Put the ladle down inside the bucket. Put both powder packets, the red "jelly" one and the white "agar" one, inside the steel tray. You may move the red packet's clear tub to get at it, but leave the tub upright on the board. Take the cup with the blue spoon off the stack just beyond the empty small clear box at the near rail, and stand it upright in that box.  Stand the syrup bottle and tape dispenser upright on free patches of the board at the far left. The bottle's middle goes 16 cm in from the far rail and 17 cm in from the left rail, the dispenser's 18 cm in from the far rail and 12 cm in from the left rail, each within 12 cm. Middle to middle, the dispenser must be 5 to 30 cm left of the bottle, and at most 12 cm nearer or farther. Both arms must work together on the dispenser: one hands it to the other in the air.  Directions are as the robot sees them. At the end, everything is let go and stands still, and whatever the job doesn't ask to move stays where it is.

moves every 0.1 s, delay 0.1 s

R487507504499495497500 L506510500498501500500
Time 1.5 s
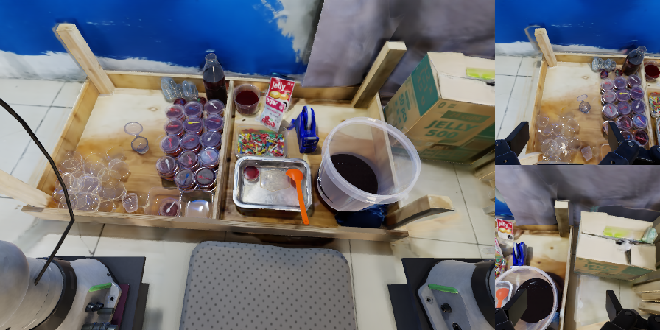C563 R631568341501588548600500499088e614521191 L392563342498586551600503500088e409522190

R475514509497490495500 L512519501495502501500
R466519512496486493500 L517526501494502501500
R461521516496483491500 L522531503492503501500
R460523518496482490500 L525533504492503500500
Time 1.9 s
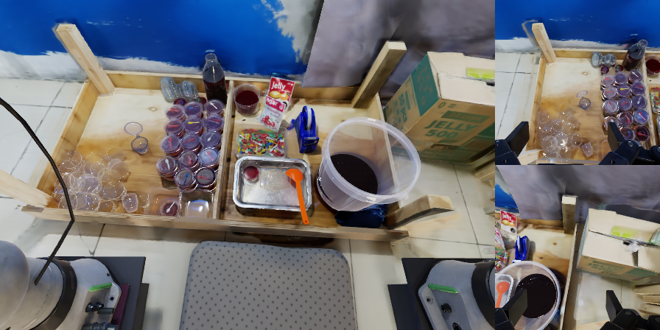C563 R622572343500589545600496508088e616518193 L394569342497588547600505498088e409521191

R463522518496482490500 L526532505492503499500
R463522519496482490500 L527532506492502499500
R463522519496481489500 L527532507493502499500
R464520519496482489500 L526531508493502499500
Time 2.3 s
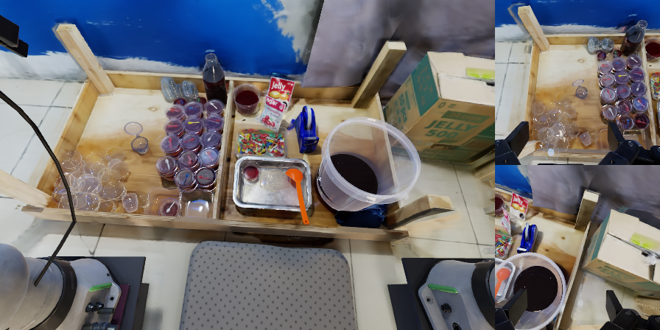C563 R611579346500591541596489525088e619513200 L400578341497592539600506494088e408517195

R463520519496482489500 L527532508493502499500
R462520520496481489500 L527533508493502499500
R464517520496482490500 L527532508494502499500
R462519519495481490500 L528533507493502499500
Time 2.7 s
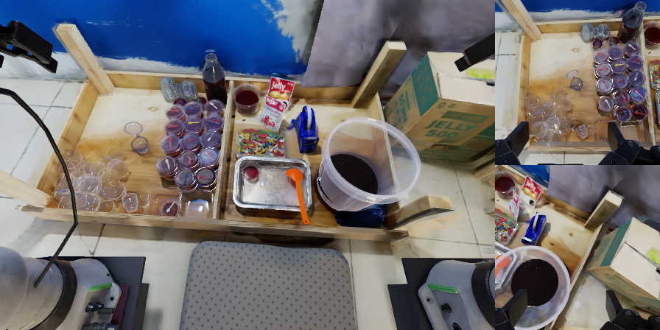C563 R600587349502593537589481541088e620506209 L406587342497595532599506491088e407511201

R461520518495481489500 L528534507493502499500
R464519516496482490500 L527532507494502499500
R463521514496481490500 L527533507493502499500
R462523512495480490500 L528535506493502499500
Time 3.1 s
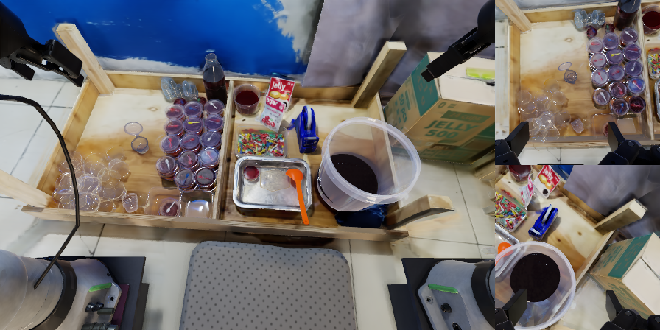C563 R589594351505594533579476556088e619501219 L411596343497597525599507488088e406506209

R466520511496482491500 L527531506493502499500
R464522509496481490500 L528533507493502499500
R463524507496480490500 L529534507492502499500
R468521506497482491500 L527529508493501499500
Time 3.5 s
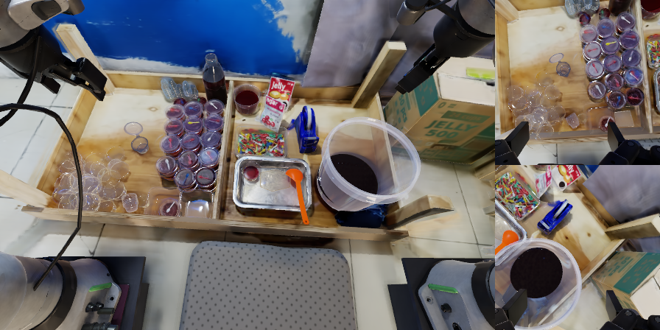C563 R580601351509595530566472570088e617497228 L417606342496598517599507484088e407501218

R467524503497480491495 L529532508492501499500
R466525501497479490495 L530535508492502499500
R472520501498482492500 L527529508493502499500
R470522498498481492500 L528532507492502499500
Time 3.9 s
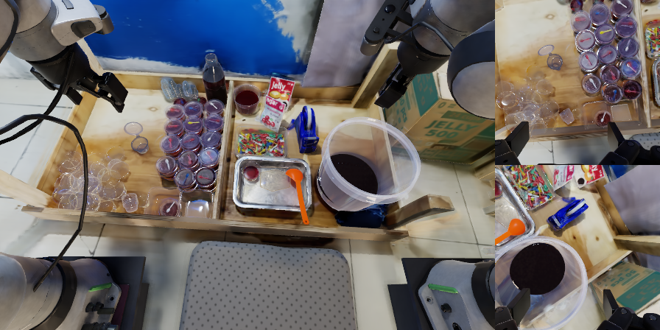C563 R571609349512595528550470581083e614495236 L422615342496599510598506481088e407497229

R469524496498479491500 L528534506492502499500
R473520497498482492500 L526530506493501499500
R471524494498481492494 L526532505493501499500
R470526492498480492494 L527534504493501499500
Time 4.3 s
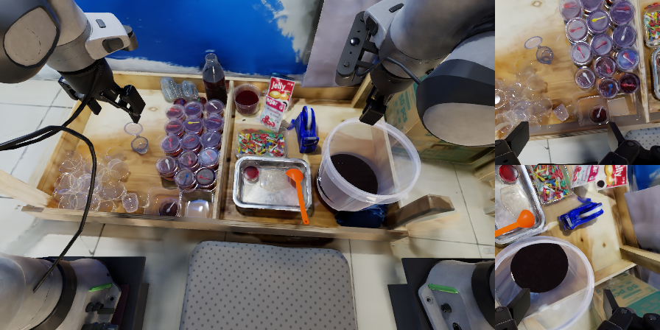C563 R565616346516595528533468589081e611494242 L427624342495600502597506478088e409495241

R474522493498482493500 L524529504494501499500
R473525489498481492500 L524530503494501499500
R472526487498480492500 L524530503495500499500
R474524488498482493500 L522526504496500499500
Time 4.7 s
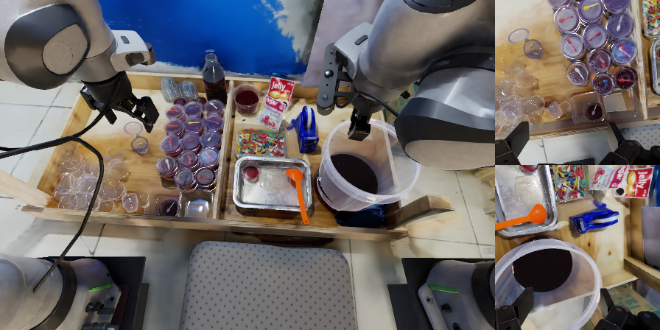C563 R559624341519594529514468594077e608494248 L431632341494600496597504476088e410494252

R472526486498482493493 L522528503496500500495
R471528484498481492493 L521529502496501500495
R473525486498483493495 L519527502496501500500
R472528483498483493500 L519529501496501500500
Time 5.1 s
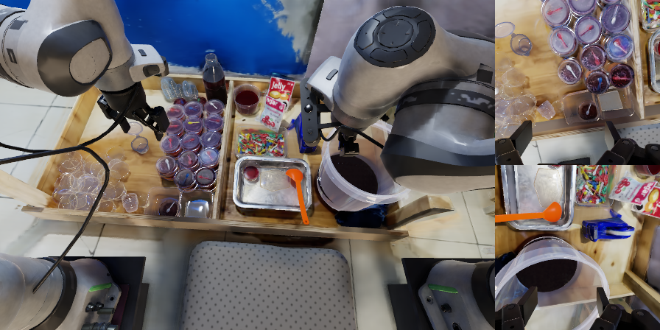C563 R553632335522593530493471595069e605495255 L436640340495599491597503475083e412495262

R472530482498483493500 L519531501496501501500
R475527485498485494500 L517528502497501501500
R476529482498484493493 L518530501496502501500
R478531480498483492493 L518532500496502501500
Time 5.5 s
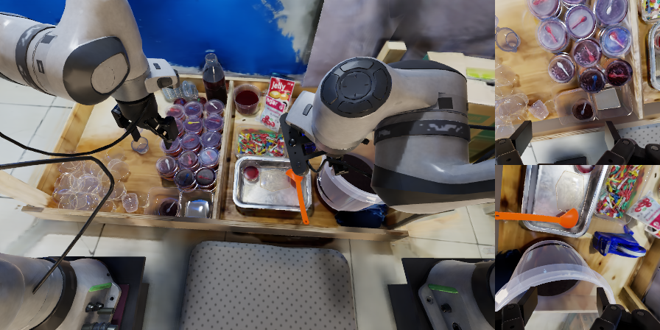C563 R547640329523592531474475593067e601496262 L439647338494599486596502473083e414496271

R481527483499486493500 L516528501497502501500
R483529481498485492500 L517530500496502501494
R484530480499483490500 L518533499496502500494
R487524485499486492500 L516528500497501500495
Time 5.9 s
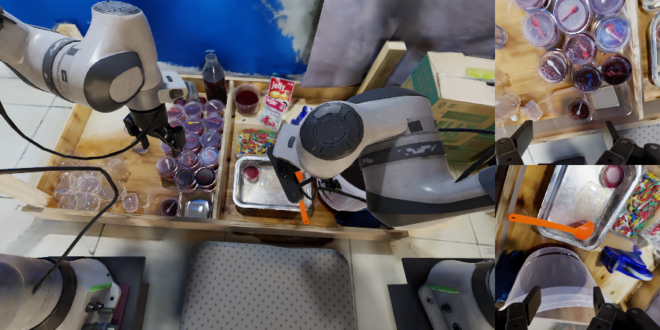C563 R544649322524591533456480588062e597498270 L442655337493598481596501471077e415499280

R488523486500483493494 L517531499497501500500
R489520489500480495494 L518533498496502501500
R491520489500477495493 L517531499496502501500
R492520487499475496500 L516528500497501501500
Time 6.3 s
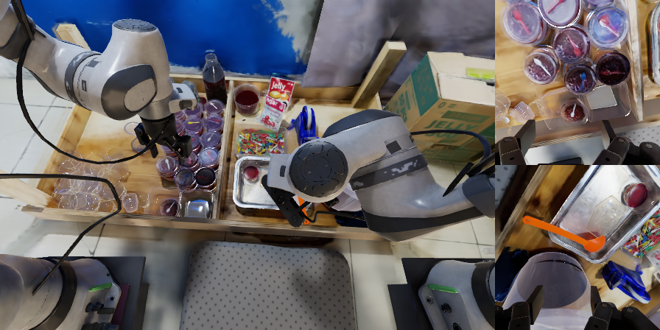C563 R542656317523590536439485577056e593501277 L445663334492597476595500469077e417503288

R493522485498473496500 L512520502
R495522483497472496500 L509512504
R497523482497471496495 L506506505
R498523482496471496495 L505503506
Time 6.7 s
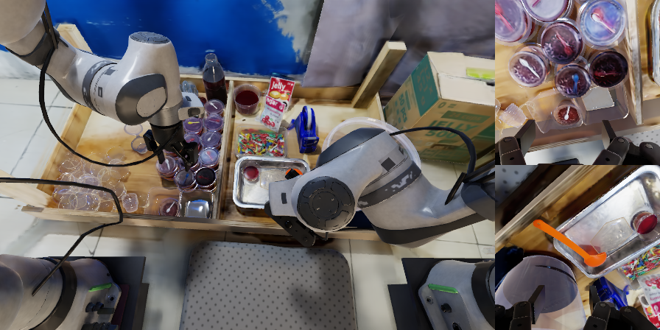C563 R540662312517590540420489559052e590504281 L447668334492596474595499469076e419506294

R499524481496471496494 L504502506
R500524481496471496500 L504502505
R501523481496471496495 L503502504
R501522482496473496500 L502502502
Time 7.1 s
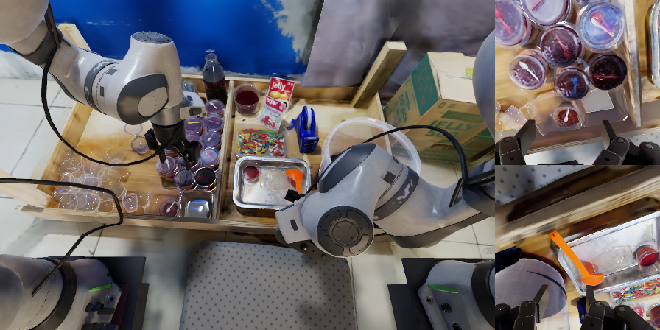C563 R541669306509591542406494534045e587507285 L448668335492596475595500469076e419507294

R501517486497479497500 L500502501
R500514489497482497500
R500512490498484498500
R500510492498485498500
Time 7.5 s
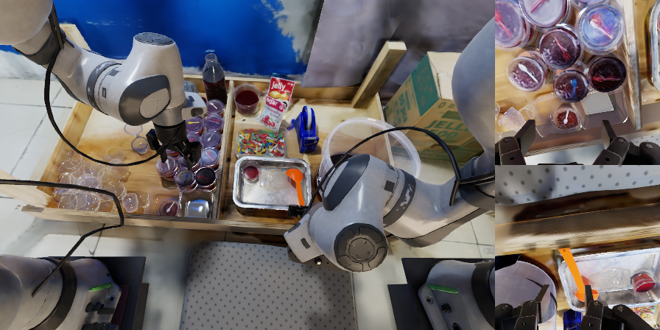C563 R542674302504591541401497516043e585509288 L448668335492597475595501469076e419507295

R500509492498487498500
R500507493498489498500
R500507494498490499500
R500507494498490499500
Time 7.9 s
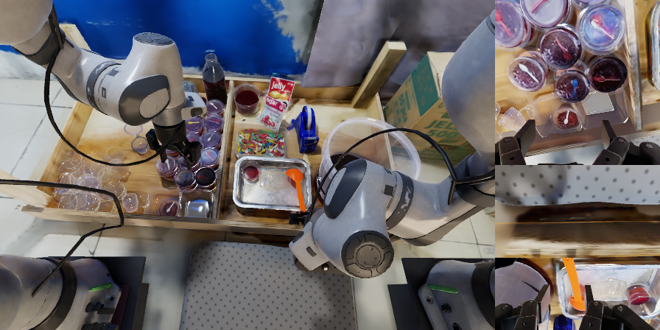C563 R542676300502592540400499506043e584511290 L448668335492597475595501469076e419507295

R501507494498490499500
R500505495498492499500
R500503497499494499500
R499502499499496500500
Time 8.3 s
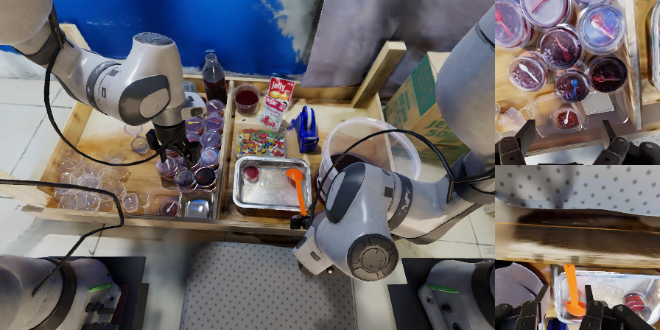C563 R543678299500592539400500500043e583512291 L448668335492597475595501469076e419507295

R499501500499497500500
R499500500
hold
hold
